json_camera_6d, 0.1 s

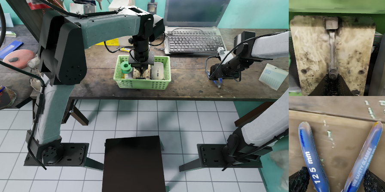R 354 -92 680, -3 21 98, 100 -8 5, 63. L -11 -117 639, 0 45 89, 100 4 -3, 10. Camera 551, 0 -52 -86
{"right": {"position": [0.354, -0.092, 0.680], "rotation": [-0.090, -0.973, 0.211, 0.995, -0.081, 0.051], "gripper": 0.063}, "left": {"position": [-0.011, -0.117, 0.639], "rotation": [0.051, -0.891, 0.451, 0.999, 0.045, -0.025], "gripper": 0.010}}

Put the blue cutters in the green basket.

{"right": {"position": [0.354, -0.092, 0.680], "rotation": [-0.089, -0.972, 0.219, 0.996, -0.080, 0.049], "gripper": 0.021}, "left": {"position": [-0.011, -0.117, 0.639], "rotation": [0.051, -0.891, 0.451, 0.999, 0.045, -0.026], "gripper": 0.021}}
